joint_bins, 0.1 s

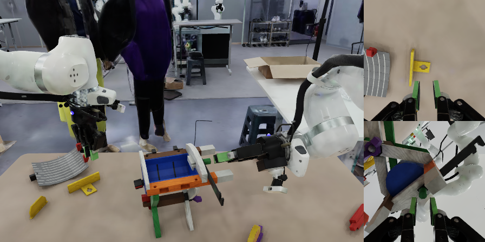R joints 27 21 -25 -118 86 76 82, 487 -102 182, -27 96 -2, -74 -20 65, 25. L joints -7 14 -6 -103 3 114 24, 593 273 125, -5 1 -100, -60 -80 2, 24. Camera -90 -28 567, 90 3 -44, 3 -100 -2

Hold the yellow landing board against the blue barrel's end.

128 128 128 128 128 128 128 71 131 129 128 123 128 136 138 70
